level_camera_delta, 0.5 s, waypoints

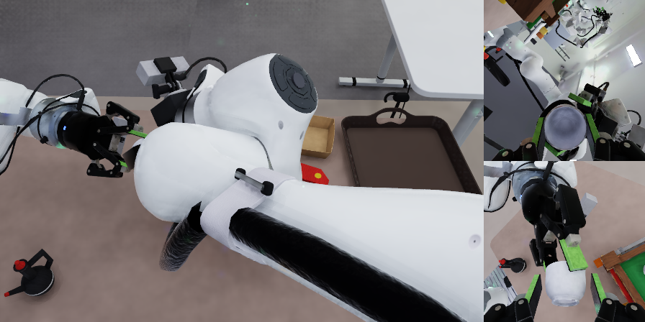R -158 489 407, -62 73 30, 68 30 67, 67. L -172 494 416, 91 -7 -42, 29 -61 73, 53. Camera 743, 0 78 63, 100 0 0

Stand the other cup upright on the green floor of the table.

R538456486499500500516 L501500502505500501461
